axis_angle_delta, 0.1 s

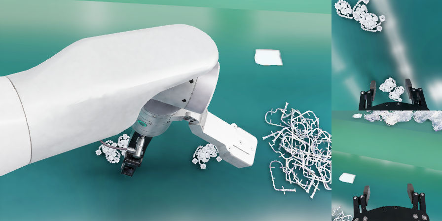R 461 -326 145, 79 19 -58, 25 -97 3, 71. L 339 95 24, -1 0 -100, -95 32 1, 57. Camera 144 209 703, 34 -23 -91, -8 -97 21

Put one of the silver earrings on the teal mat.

left position: 0.1 0.1 -0.5; rotation: 0.76 -0.60 0.23 0.3; gripper: 5.7
